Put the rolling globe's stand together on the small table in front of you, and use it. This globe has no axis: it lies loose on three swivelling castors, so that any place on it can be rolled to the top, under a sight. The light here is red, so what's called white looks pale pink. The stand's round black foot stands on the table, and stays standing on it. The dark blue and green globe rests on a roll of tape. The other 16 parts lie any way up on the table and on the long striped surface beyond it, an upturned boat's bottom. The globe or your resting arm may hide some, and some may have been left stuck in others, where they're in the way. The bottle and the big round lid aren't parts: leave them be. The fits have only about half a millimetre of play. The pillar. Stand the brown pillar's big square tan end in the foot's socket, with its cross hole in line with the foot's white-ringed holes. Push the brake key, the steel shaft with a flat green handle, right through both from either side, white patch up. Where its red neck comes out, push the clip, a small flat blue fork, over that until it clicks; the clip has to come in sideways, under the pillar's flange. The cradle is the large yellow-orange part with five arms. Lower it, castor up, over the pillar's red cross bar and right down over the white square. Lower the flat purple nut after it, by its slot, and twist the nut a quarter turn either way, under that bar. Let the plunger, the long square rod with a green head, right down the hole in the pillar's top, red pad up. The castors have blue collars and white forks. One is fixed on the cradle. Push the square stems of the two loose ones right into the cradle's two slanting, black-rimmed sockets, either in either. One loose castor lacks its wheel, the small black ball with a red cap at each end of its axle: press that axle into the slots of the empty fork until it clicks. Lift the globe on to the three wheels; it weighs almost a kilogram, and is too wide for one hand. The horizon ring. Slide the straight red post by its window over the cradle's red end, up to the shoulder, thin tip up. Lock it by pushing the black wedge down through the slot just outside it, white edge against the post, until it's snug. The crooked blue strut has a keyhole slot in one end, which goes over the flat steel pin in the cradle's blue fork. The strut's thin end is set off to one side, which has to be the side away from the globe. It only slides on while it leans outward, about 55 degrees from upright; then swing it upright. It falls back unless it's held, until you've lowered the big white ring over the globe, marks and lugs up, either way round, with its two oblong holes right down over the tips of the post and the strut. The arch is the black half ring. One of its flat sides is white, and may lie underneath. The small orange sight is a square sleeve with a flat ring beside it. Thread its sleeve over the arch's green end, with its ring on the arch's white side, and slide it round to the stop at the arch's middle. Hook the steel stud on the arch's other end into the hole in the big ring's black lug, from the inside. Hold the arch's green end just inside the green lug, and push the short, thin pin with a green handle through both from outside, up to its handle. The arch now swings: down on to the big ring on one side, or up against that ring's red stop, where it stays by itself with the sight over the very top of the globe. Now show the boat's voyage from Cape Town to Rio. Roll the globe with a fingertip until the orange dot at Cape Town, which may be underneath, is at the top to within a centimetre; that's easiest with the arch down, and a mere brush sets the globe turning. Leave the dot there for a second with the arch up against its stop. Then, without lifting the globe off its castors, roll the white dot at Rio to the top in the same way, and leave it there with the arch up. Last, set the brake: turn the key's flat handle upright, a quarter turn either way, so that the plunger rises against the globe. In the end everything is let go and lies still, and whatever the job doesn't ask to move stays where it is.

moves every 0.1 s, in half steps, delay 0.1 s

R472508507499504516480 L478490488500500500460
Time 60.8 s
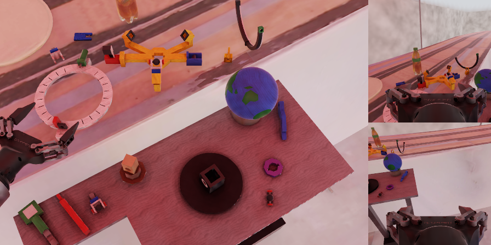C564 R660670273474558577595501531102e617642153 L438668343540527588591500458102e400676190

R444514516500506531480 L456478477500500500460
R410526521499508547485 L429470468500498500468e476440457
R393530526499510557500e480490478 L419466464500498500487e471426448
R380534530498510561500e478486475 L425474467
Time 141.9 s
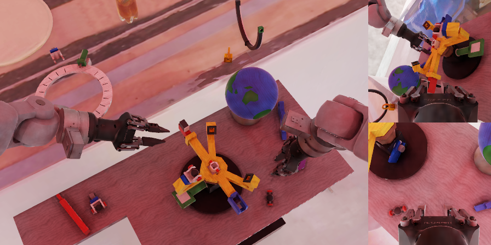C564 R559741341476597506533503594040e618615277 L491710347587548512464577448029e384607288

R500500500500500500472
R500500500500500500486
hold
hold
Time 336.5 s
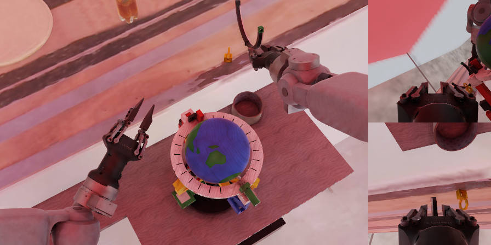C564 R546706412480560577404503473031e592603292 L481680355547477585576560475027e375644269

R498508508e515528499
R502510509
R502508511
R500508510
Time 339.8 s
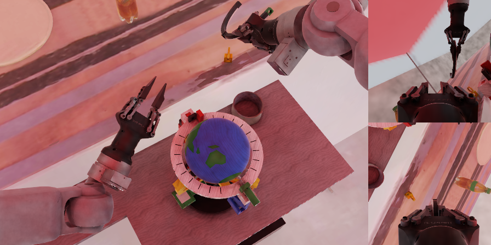C564 R527672395455571554433434532012e611605282 L488677367547477585576560475027e379646275

R465472469474522538490
R467476469474522538490e521540488
R466482465474520538490e523550486
R466488465474522540490
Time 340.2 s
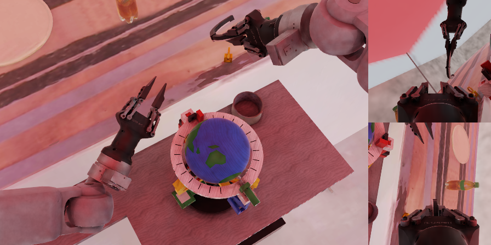C564 R521667389446568549456427552012e614609280 L488677367547477585576560475027e379646275

R466494467476522540490
R466496467476520540490
R468502465474520540490
R468502467474522540490
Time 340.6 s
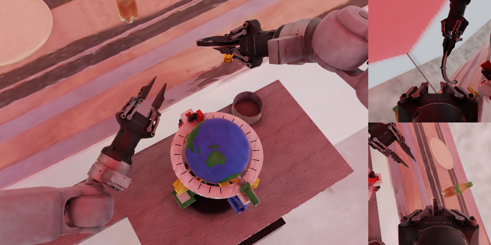C564 R514665382434559547491432572012e619619277 L488677367547477585576560475027e379646275

R466506465474522538490
R466506463474520538490e513572476
R466506463474520540490e511578474
R466504465474522542490
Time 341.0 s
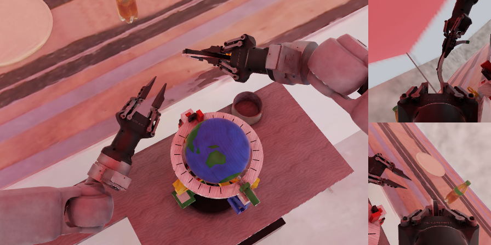C564 R508666377428550548516445582012e621629273 L488677367547477585576560475027e379646275

R470504468477518534490
R472504468480516531490
R480502478483512523490
R483504480486508518490
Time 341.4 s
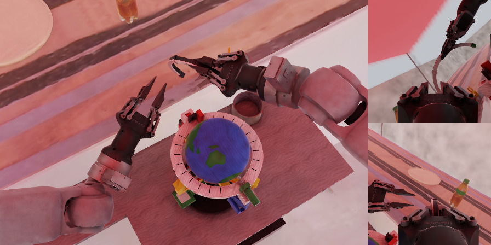C564 R502667371423538551542470586012e623641268 L488677367547477585576560475027e379646275

R493498493494504509490e498524491
R497500493e499516494
hold
R496496499
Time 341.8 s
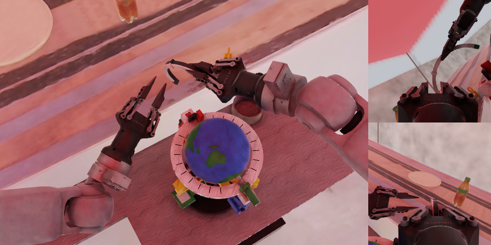C564 R501668369422536552546476586012e622645266 L488677367547477585576560475027e379646275

R498498500
hold
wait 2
L508496514
L513492527
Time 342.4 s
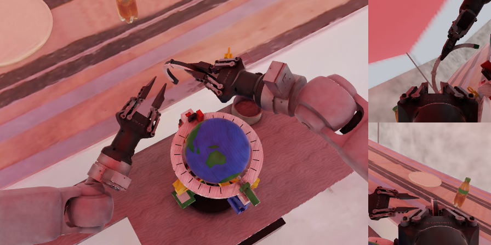C564 R500667369422536552546476586012e622645266 L488677367547477585576560475027e380646275

L512490531
L509494526
L505498515
L504496513
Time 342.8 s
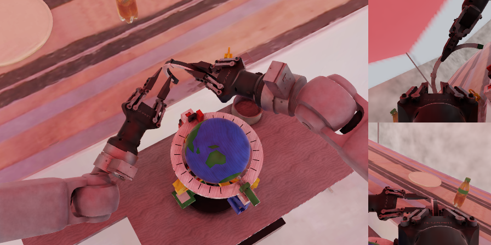C564 R500667369422535552546476586012e622645266 L491676372547477585576560475027e382648277

L503498515
L505496515
L505498515
L505498515
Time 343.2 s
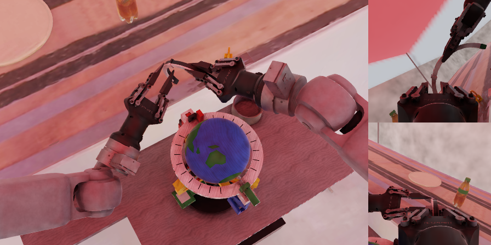C564 R500667369422535552546476586012e622645266 L492675374547477585576560475027e383648278

L502498513
L499500506500498502473
L498502502500498502473
L500498500500500500483
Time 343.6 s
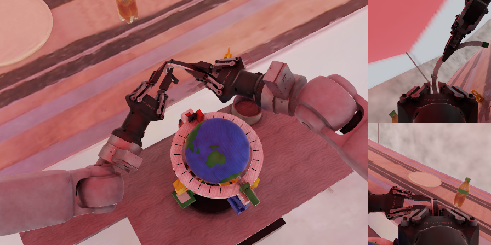C564 R500667369422536552546476586012e622645266 L493675376546477586575561475013e383648279

L502498498500500500492
L502498498500500500492
L502498498500500500492
hold
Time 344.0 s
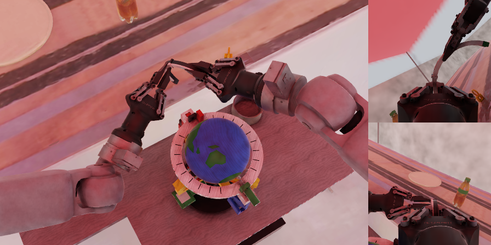C564 R500667369422535552546476586012e622645266 L492675376546478586575561475009e383648279

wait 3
R498500498500500500514
R498500498500500500514
R500500498500500500513
R502502500500502500505
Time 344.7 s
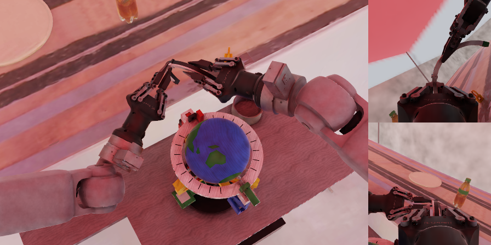C564 R500667369422535551545476586023e622645266 L493675376546478586575561475009e383648279

hold
R502504500
R504504501
R504504501
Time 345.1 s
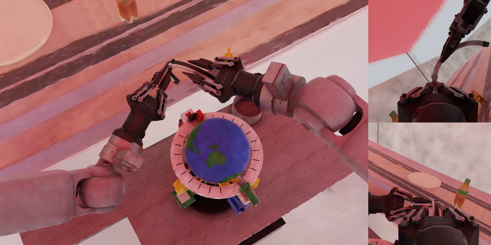C564 R500667369422535552546475585025e622646266 L493675376546478586575561475009e383648279

R504504501
R504504501
R504504501
R502502502
R502502502
hold
L486508477
L474514454
L471524437
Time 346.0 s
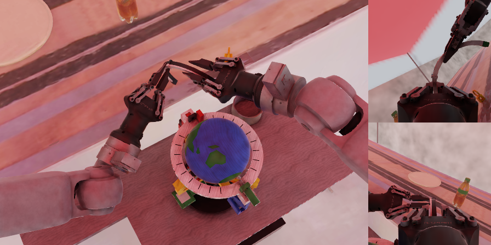C564 R500667368422535551545476586026e622646266 L491674374546477586575561477009e382648278

R508498510 L475524432
R512496512 L479524439
R511494514 L481524449
R511492514 L484522456
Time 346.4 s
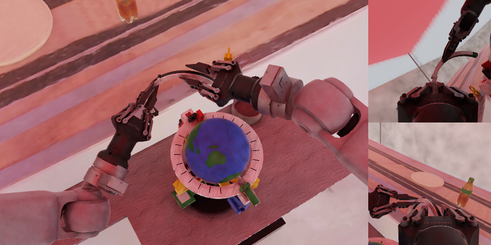C564 R498668367421536550545477586028e622646266 L485677363546476586576561477010e378645273

R511494514 L490516459
R509496508 L492510468
R504498503 L494506480e493502484
L495506483e495504485
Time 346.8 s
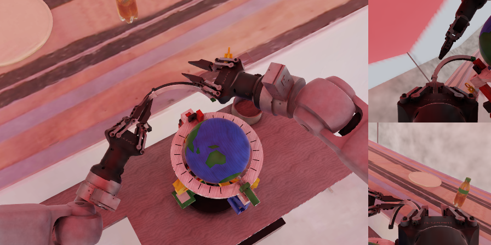C564 R500667368422535552546476585027e622646266 L482680357546477586575561476010e376644270

L495504485
L495502485
L495502485
L495504483
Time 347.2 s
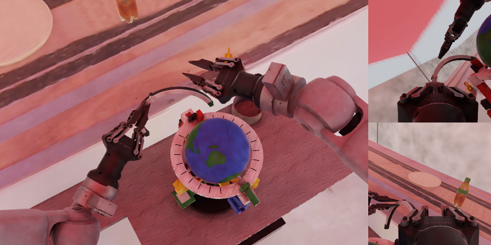C564 R500667369422535552546476585027e622646266 L481680354546477586575561476010e375644268

L496506487
L498504491
L499502496
hold
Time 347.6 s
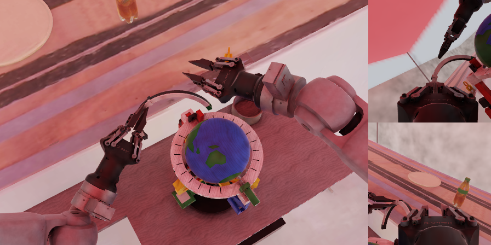C564 R500667369422535552546476585027e622646266 L480681353546477586575561476010e374644267

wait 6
R523490484
R545480470
R558474464
R554476464500502500500
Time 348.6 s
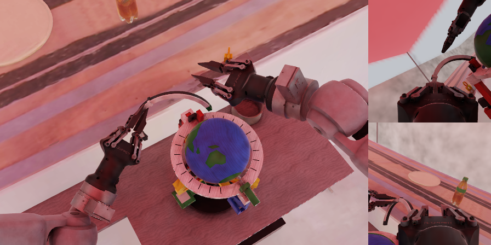C564 R506665365422536552546476585027e626644262 L480681352546477586575561475010e374643267

R544492482496510499500
R531510500492518500500
R520536524485530501515
R517554540482538500515
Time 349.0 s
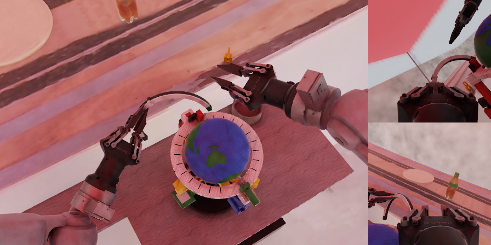C564 R516665365429538559556478580028e630644256 L480681352546477586575561475010e374643267

R510570555478548500512
R510578565476556499500
R507584567473558501500
R511586569471558502500e412554566
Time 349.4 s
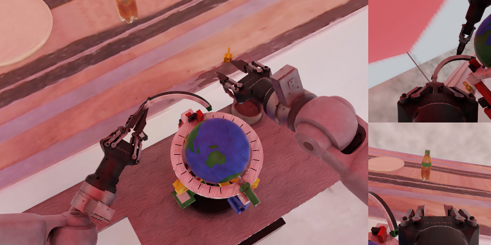C564 R521676376451547574579487560041e624651261 L480681352546477586575561475010e374643267

R512586574471560501500e398542572
R518586577474560497500
R509578567476554499500
R511576559477550502500
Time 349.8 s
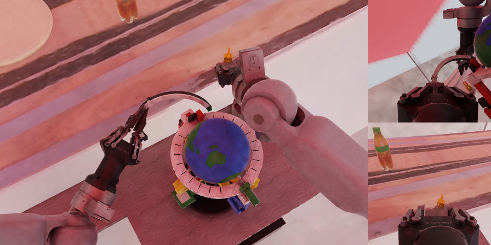C564 R525692392486561578597495522041e604661274 L480681352546477586575561475010e374643267

R509558547481538502500e423482552
R506546534485528501500e448464545
R514516523494514497500
R499508506
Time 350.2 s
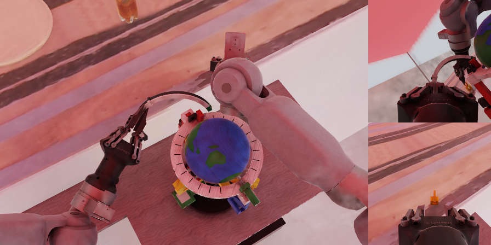C564 R528704401506571570600497494041e587661284 L480681352546477586575561475010e374643267

R498504498
R496504497
R496502497
R496502497
R496502497
R496502497
R496502497
R496502497
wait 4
L502472500504504503491
L502444500507506507491
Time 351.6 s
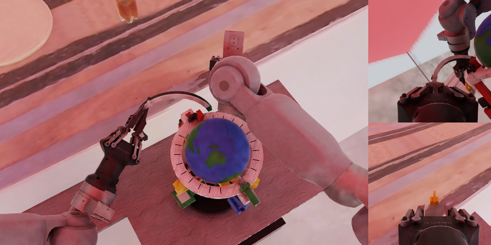C564 R528705402507572569600497492041e586660285 L480681352547478586575561475010e374642267

L504416501514508513491
L507408497519512518491
L507418497524516523491
L504432499527518528491
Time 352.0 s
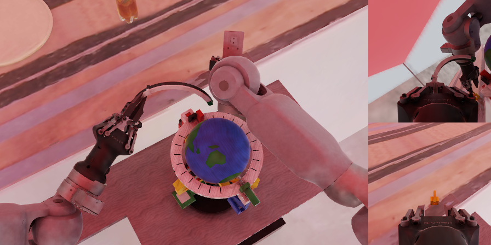C564 R528705402507572569600497493041e586660285 L481666352556475579566571476010e370633262

L504454501531520530491
L499466504532520533491
L497484507530518534491
L497488507530518534491
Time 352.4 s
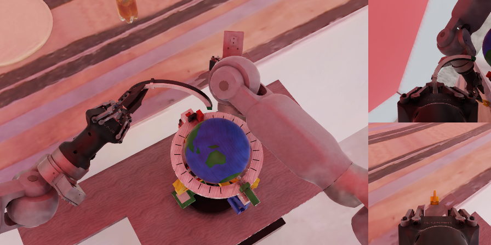C564 R528705402507572569600497493041e586660285 L483657350572474564545588485010e367625257

L498498508532518533491
L496500509532518533491
L496504509530518534491
L494500509532518535491
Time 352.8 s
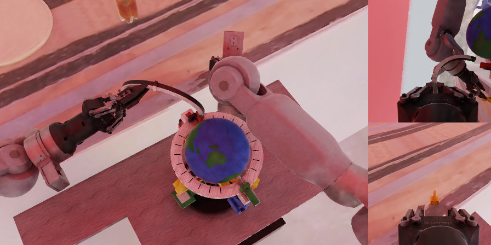C564 R528705402507572569600497493041e586660285 L484657349585479549525597498010e366623256

L494506511532518533491
L496510511530518532491
L498524510530518532491
L496540511530516534491
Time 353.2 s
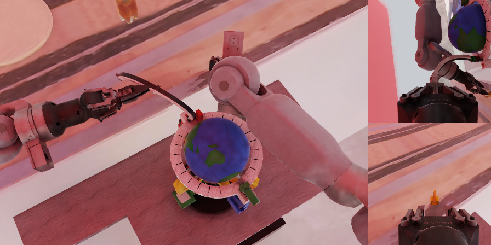C564 R528705402507572569600497493041e586660285 L485657348595492529501598521010e367623257

L491570513526514534491
L491572515525512527490
L494612511517510526490e515542527
L495642505511508525488e519552528
